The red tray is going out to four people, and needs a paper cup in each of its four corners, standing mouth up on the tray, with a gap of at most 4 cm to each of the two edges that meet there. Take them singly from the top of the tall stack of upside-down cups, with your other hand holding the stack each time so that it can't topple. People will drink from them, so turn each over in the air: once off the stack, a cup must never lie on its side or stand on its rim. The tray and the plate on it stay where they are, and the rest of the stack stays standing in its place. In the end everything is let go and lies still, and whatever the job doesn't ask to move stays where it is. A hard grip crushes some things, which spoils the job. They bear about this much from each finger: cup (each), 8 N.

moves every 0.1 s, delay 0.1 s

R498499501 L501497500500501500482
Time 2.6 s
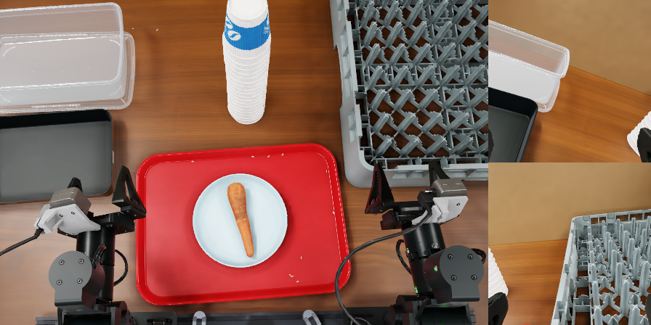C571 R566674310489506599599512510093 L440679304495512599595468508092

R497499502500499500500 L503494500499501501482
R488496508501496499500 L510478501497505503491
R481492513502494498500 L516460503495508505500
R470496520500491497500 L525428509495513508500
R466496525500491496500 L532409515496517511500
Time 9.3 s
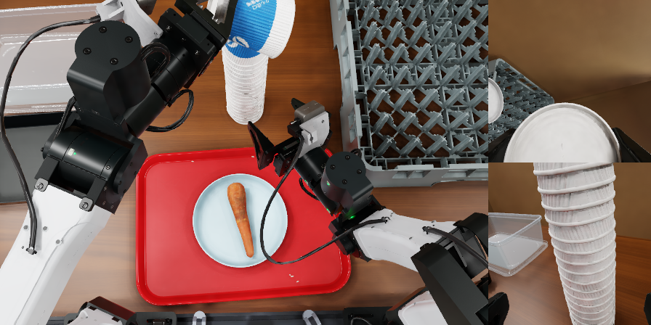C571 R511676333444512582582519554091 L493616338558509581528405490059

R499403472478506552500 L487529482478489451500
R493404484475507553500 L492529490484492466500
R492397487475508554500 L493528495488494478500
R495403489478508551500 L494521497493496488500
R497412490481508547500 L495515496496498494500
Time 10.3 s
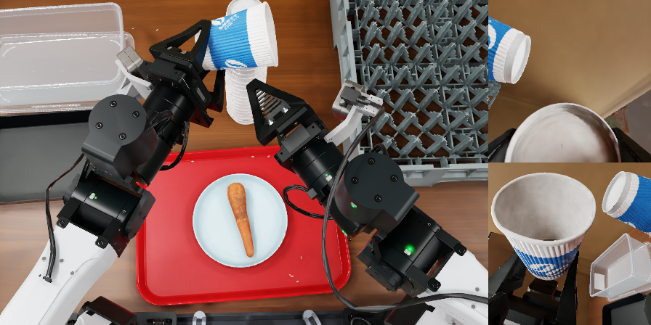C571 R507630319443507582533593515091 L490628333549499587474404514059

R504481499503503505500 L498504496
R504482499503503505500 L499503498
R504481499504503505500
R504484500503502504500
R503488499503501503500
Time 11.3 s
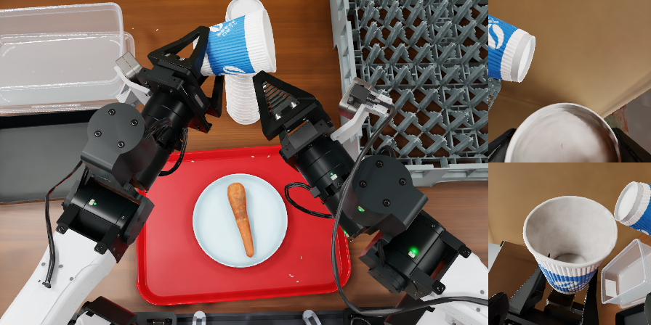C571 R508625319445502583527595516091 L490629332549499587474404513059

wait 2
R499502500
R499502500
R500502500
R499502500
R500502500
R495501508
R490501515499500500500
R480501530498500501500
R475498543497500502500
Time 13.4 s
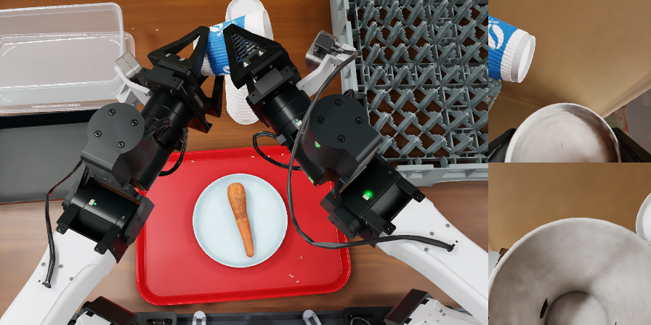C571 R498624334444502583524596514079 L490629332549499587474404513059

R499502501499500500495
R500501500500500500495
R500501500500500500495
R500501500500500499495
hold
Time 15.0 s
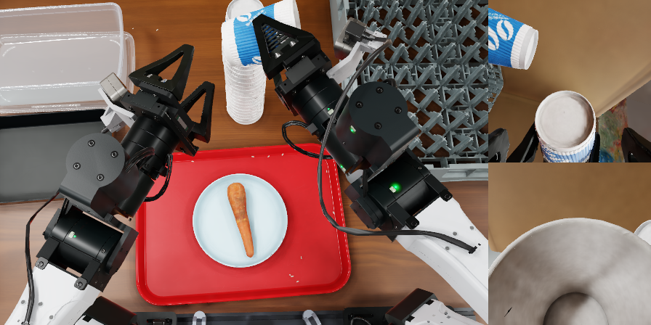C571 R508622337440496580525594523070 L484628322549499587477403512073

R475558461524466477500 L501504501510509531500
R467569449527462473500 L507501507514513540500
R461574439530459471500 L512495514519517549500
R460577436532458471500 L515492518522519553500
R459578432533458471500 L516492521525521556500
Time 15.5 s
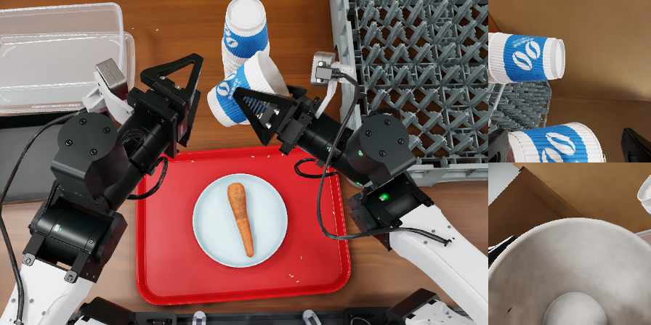C571 R496644321411496545530571564070 L485634326556519581528404503073

R460576429535458473500 L516494522526521557500
R461572426537456475500 L514494524526521558500
R465573427538457476500 L514494525527521559500
R466570429539458479500 L513494527527520557500
R466561433541459484500 L512496527526518555500
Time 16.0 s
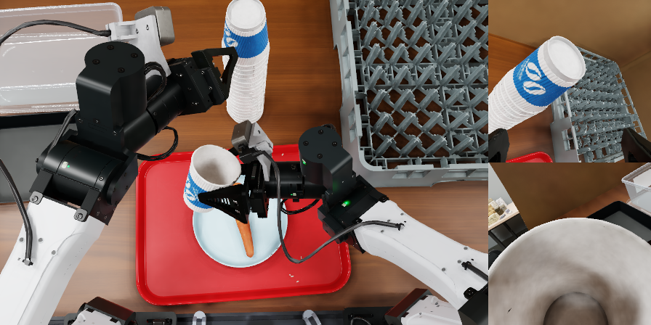C571 R481673296403523499509541591070 L490635334556541572577442473073

R466551441538464490500 L508496525522514547500
R466549446534470493500 L506496522519511539500
R471544457526480496500 L502494517514507527500
R477540466519488497500 L501493512509504517500
R480532480512495498500 L500492508506502510500
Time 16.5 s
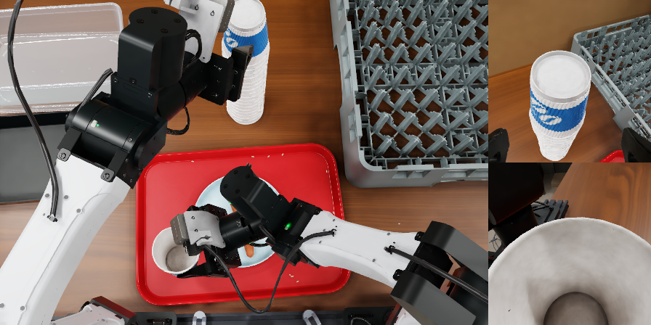C571 R467695270415544470470508595070 L494636341545552573587493451073

R482530486507499498500 L502492506504501505500
R483529491504501498500 L503493505502500502500
R482527492 L503493505
R485521494 L503493505
R489516495 L502495503
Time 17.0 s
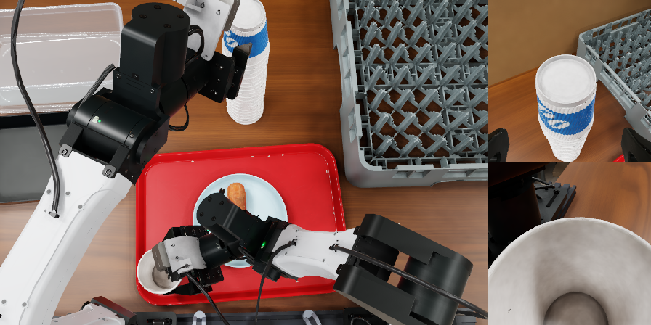C571 R459708264417547470466500594070 L494635342543552574587500450073

R493508497 L502497502
R496504497 L501499501
R497501497
R498501497
R498501497
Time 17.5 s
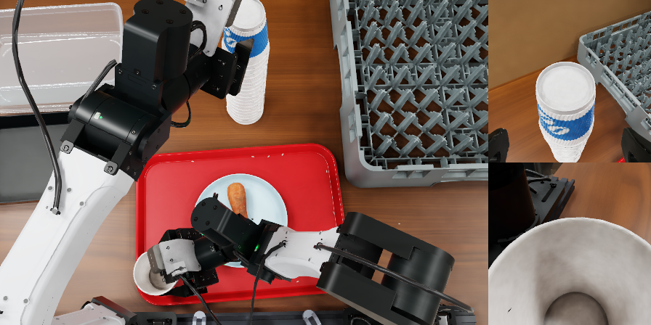C571 R458709265417548471467500594070 L495634343543551575587501450073

R498502497
R498502497
R500502498
hold
hold
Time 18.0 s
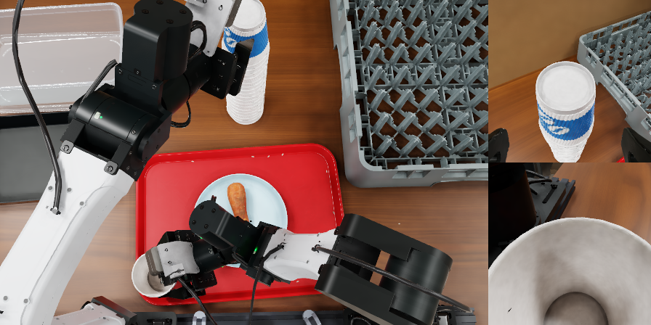C571 R457710264417548471468500595070 L495634343543551574587501450073

hold
hold
R501505499
R501510499
R502515499
R503518498
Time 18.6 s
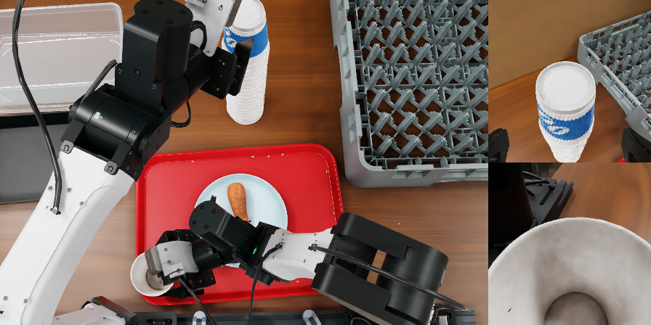C571 R457710264416547472468499595070 L495634343543551574587501450073

R504513498
R505509498
R509501499499499498522
R513495500499499498522
R524481504499500499511
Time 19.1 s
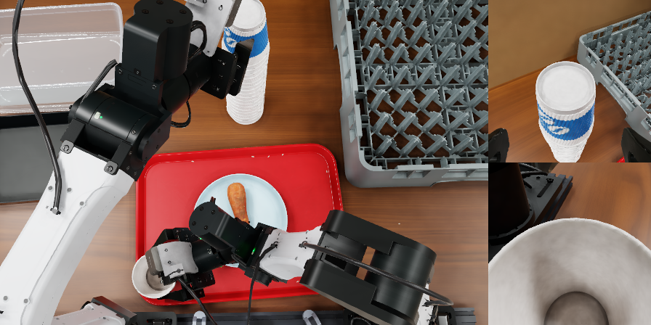C571 R457713264417547472468500595086 L495634343543551574587501450073

R532462507
R540449520502505506500
R544446528504509509500
R551459540504520511500
R554471550505529513500
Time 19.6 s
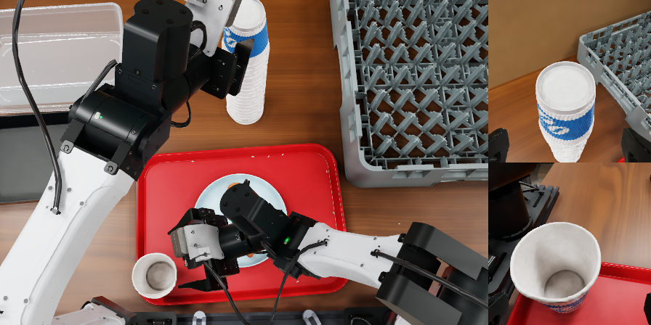C571 R471696274411543484480496598091 L495634343543551574587501450073

R558480561503539514500
R562485569501546513500
R564486574499550514500
R566486577499552515500
R566488577498552515500
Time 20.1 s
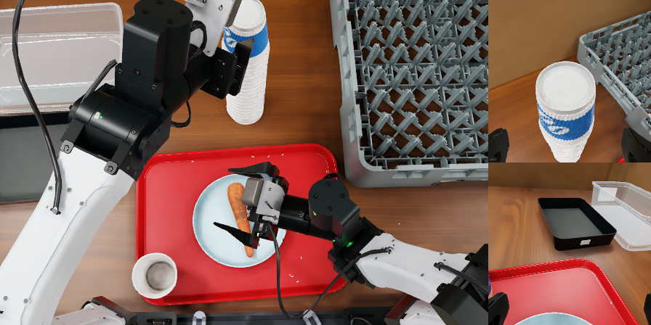C571 R493683303409516539537487592091 L495634343543551574587501450073

R567492576497552515500
R556504569496544512500
R546510563496538510500
R527513551496526507500
R514508541499517505500
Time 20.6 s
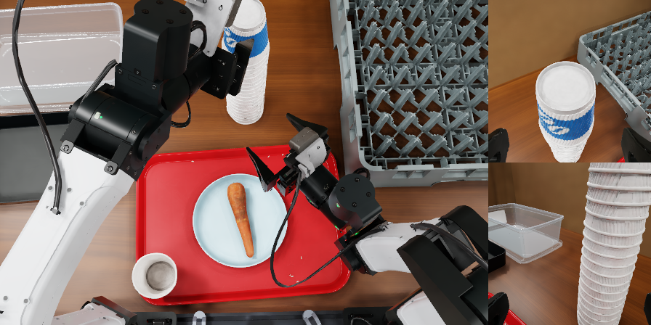C571 R510682330439504579579497561091 L495634343543551574587501450073

R508506528500510503500
R506505519500507501500
R506501512500505501500
R506498509500504501500
R507498507500503501500
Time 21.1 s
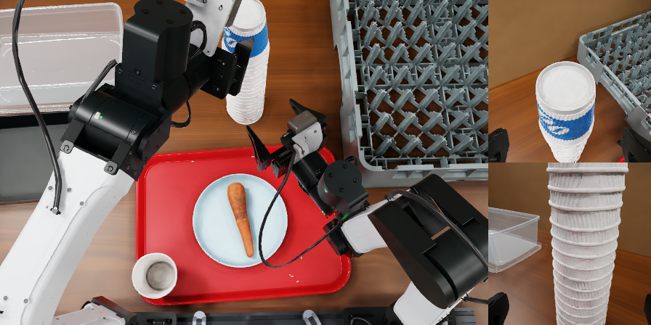C571 R510684336444503583583499556091 L495634343543551574587501450073

R506498506501503500500
R506499506500503500500
R506499506501503500500
R506499505
R504500503
R502499501
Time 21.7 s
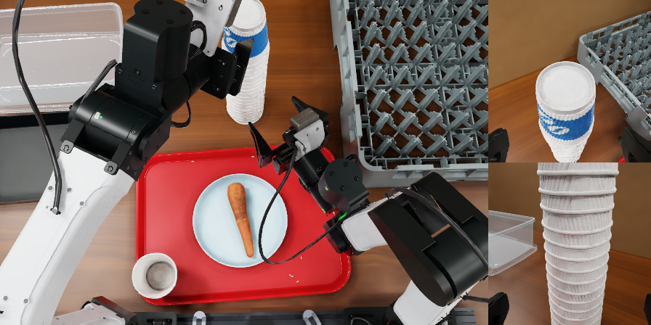C571 R512684338446503584584499554091 L495634343543551574587501450073

hold
hold
hold
R493499510 L504504507
R487499520 L507509514
R475501537 L514518527
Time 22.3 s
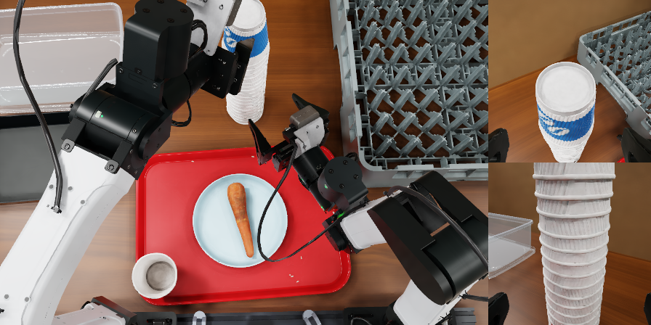C571 R511683340446501584584499554091 L495635344542552574587501450073

R468504548 L518525536
R470503544 L517523533
R475502533 L513519525
R485504516499499499495 L508506514502500500495
R491505505498499499495 L504496506503500499495
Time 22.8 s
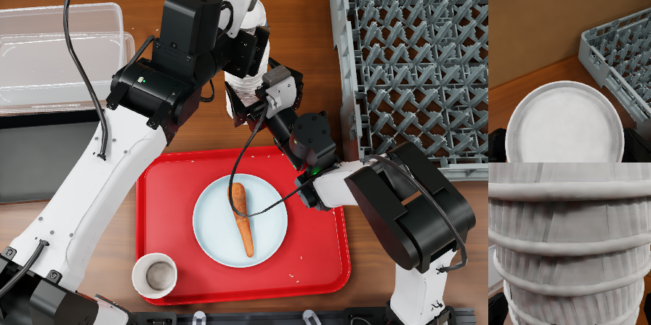C571 R500682357447501585585499553090 L501645356542554573587500450072

R495506499498499499495 L502494502502500499495
R496505499498499499495 L501494501502500500495
R496505499499499499495 L501495501502500500495
R496505499499499499495 L501497501502500500495
R497505499499499499495 L501498501501500500495
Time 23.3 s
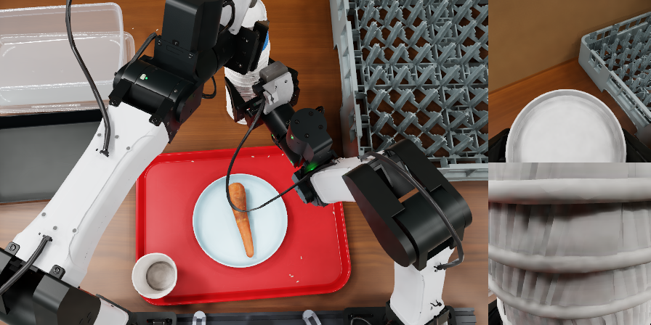C571 R500683358447501585585499553081 L502644357542552574587501450063

R498504499499500499495 L501499500501500500495
R499503499 L501500500500500500495
R499503499
R499503499
R499503499
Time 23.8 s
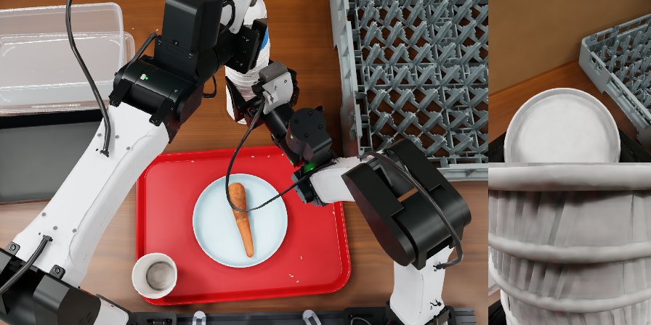C571 R500683358447502585585499553078 L502644357542552575587501450059

R499503499 L500491500500501500509
R499503499 L500483500
R499503499 L500463500
R500502499 L500448500
R500502499 L501442501
R500502499 L502443501
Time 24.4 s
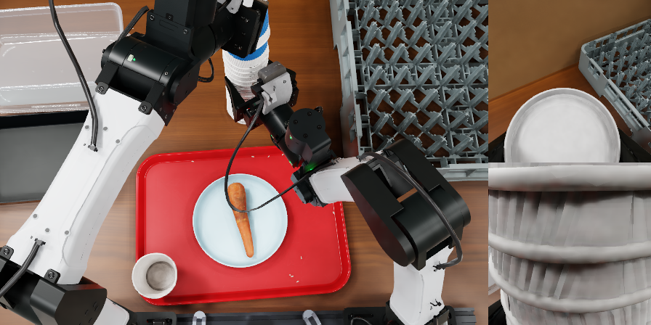C571 R499683358447502585585499553078 L501627357542552574587501450059

R500502499 L502466500500500498500
R500502499 L502486500499500496500
R500502500 L499503493494497487500
R500502499 L496507487489494477500
R503502494499499500514 L490508476484491461500
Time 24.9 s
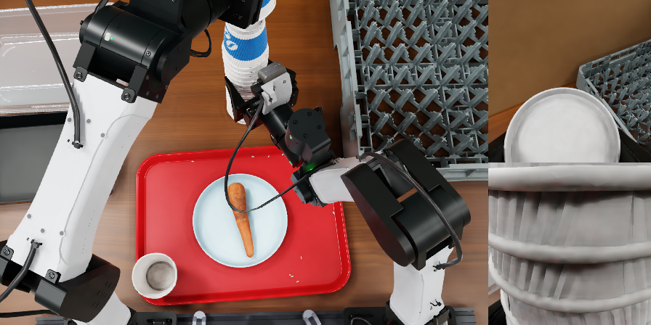C571 R499683358447502585585499553078 L502619357544548575588492453059

R507502489499499500514 L485499465481488448500
R518498470500499501508 L480493459478485439500
R527490455501499503500 L481493457476485435500
R530464442498500512500 L483504459473486433500
R529441438496500521500 L483516462470487432500
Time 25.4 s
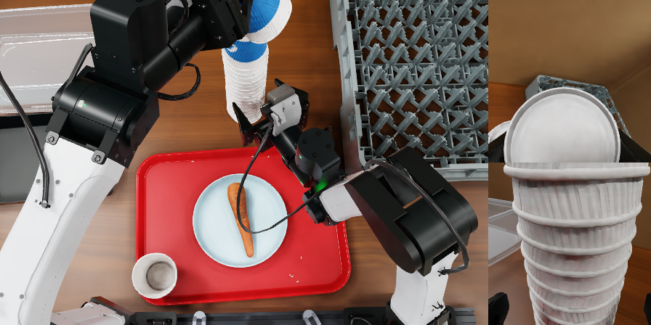C571 R506691348447511584585500553091 L496617346556525579569434471059

R522419439490501533500 L484526466469488433500
R518411442484502542500 L484530468470488433500
R508402457481503550500 L486532476473489442500
R501400470480504554500 L487533483475489451500
R495401482477504555500 L491532491481492466500
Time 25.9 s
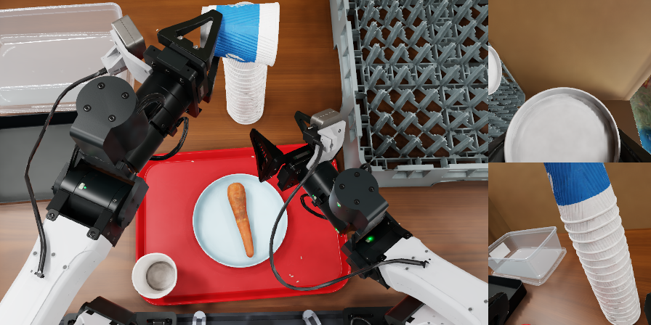C571 R512664324444513582576546545091 L491625333554499584494400502059

R493395484477505556500 L492532495486494478500
R495400486479505553500 L493524497491496488500
R497409486482505549500 L495518496495498494500
R502433491487504537500 L496511495497499497500
R505452493493504527500 L497510494
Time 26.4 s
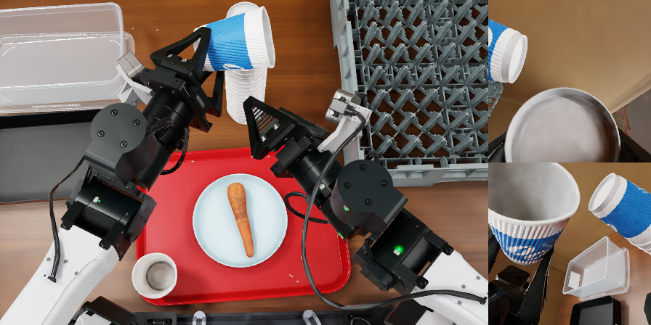C571 R507638319443509581545587522091 L490631333549498587475404512059

R507466496498503518500 L497510494
R507473496501502512500 L498510494
R507475496503501509500 L498510495
R507475496504501508500 L498511495
R506475496504501507500 L498508496
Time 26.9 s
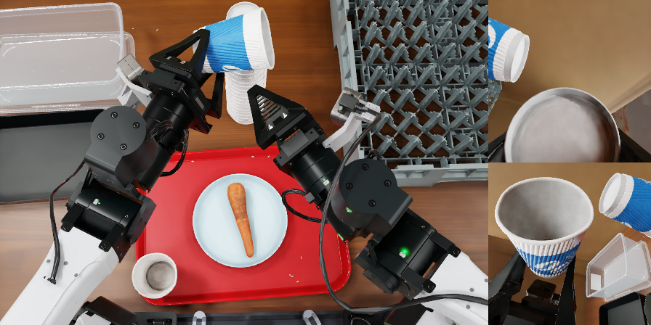C571 R507634319444508583533593513091 L489632332549498587474404512059

R506475496504500506500 L499506498
R506477496504500506500 L499503499
R504484497503500504500 L500502500
R502493499 L500501500
hold
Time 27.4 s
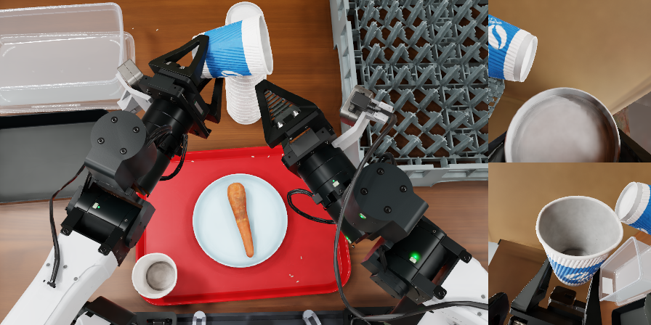C571 R508628318444502583528595516091 L489633332549499587474404513059

hold
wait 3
R494501510500500501500
R488502519499501502500
R477507536497502502500
R472512549496503502500
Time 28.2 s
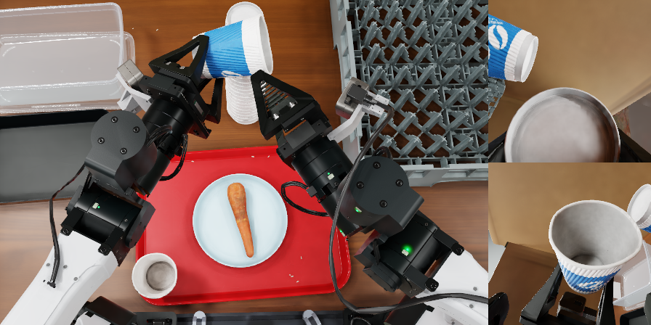C571 R505626323445499584525595517091 L489634332549499587474404513059

R475512546496503502500
R480512536496502502500
R489506520498500502495
R495503510499500501495
R498504504499499500495
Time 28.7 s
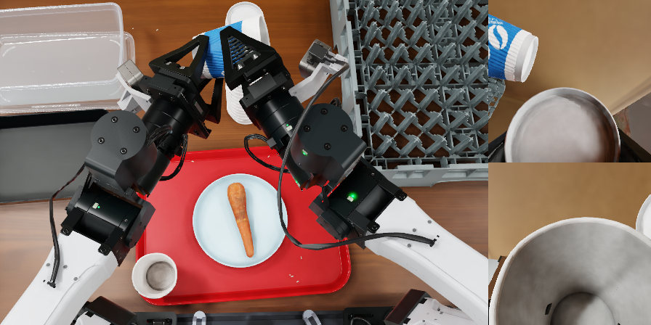C571 R498628335449500586522597514088 L489634332549499587474404513059

R498505503499499500495
R498506503498499499495
R498507503498499499495
R499505503499499499495
R499505502499499499495
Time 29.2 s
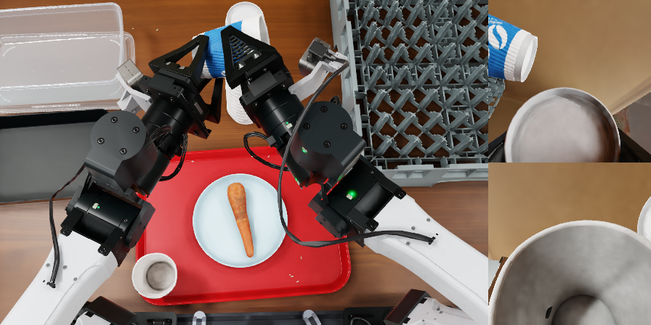C571 R497628336448500586522597513079 L489633332549499587474404513059

R499503501499500499495
R499503500499500499495
R500502500500500500495
R500501500500500500495
hold
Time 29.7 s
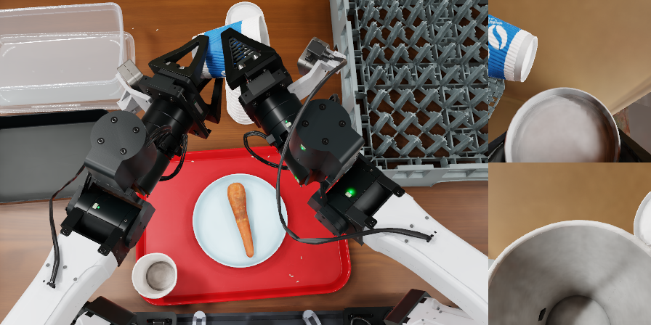C571 R497629337448501585522597513071 L489633332549499587474404513059

hold
hold
hold
R504499499 L498500497500500500515
R507499499 L497501495500500500515
R515497499501500499500 L492500487501500500508
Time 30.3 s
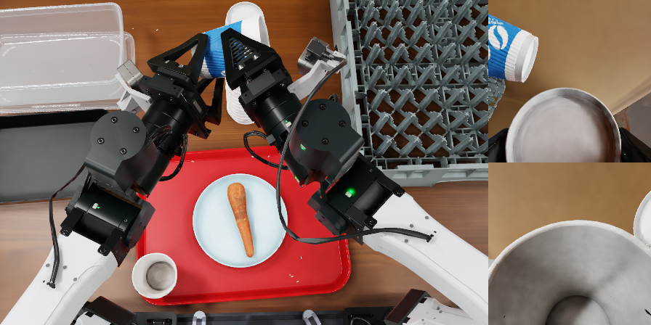C571 R497629337448501585522597513070 L489633331549499587474404513073

R523496498501499498500 L489500480
R526505496504495492500 L486500476501500501500
R524516493507491486500 L486499476502500502500
R512544493511485475500 L485502483504499510500
R502561492515480468500 L484505490507498519500
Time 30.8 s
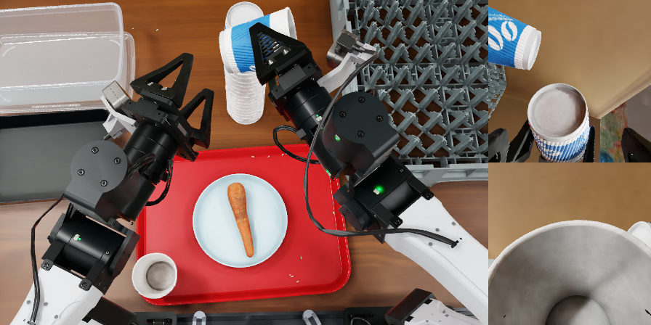C571 R508631339445500584529594519070 L484633322548499588476404512073

R488575487518476460500 L483508499511497532500
R477582484519474456500 L481509503515496543500
R460587478520473454500 L479509506519496552519
R451588475522473455500 L477505506522496557519
R444586471524473455500 L475503506524495561509
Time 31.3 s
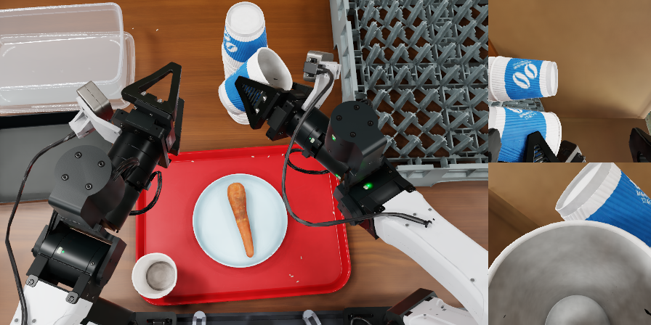C571 R500656336428514568557568546070 L476636323542507590516401500087

R441586468524473455500 L474504506523494563500
R443583468524475458500 L473508507522493564500
R444576473525478461500 L471510508522492565500
R444556479523483470500 L472509508522492563500
R444541483521488477500 L472508507520492561500
